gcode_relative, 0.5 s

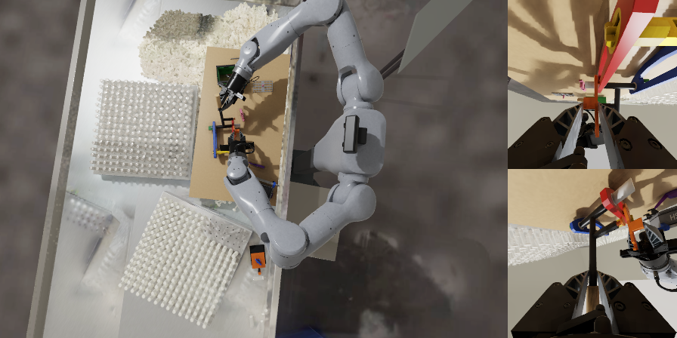R 505 -126 209, 45 87 -20, -82 49 29, 12. L 432 -48 163, 13 -81 -57, 98 18 -3, 22. Camera 334 175 1167, 1 -7 -100, -99 -10 0

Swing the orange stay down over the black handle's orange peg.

T1 G91 G1 X-0.7 Y0.1 Z-1.2 A0.0 B0.0 C0.0 S0.0
T2 G91 G1 X0.1 Y2.5 Z-0.6 A-2.7 B-0.5 C-0.3 S0.0
